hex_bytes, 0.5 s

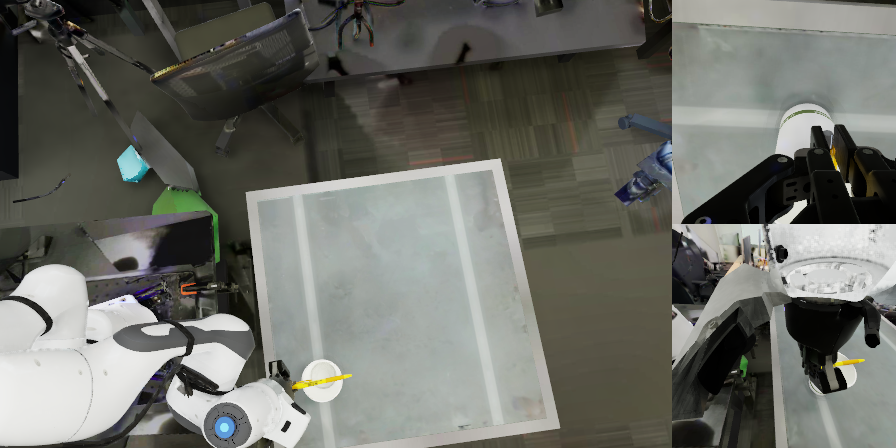R -101 1130 -145, 18 98 3, -19 0 98, 12. Camera 1256, 0 98 18, 100 0 0

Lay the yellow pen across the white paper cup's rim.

7F37F580280C7FC7F3F7D
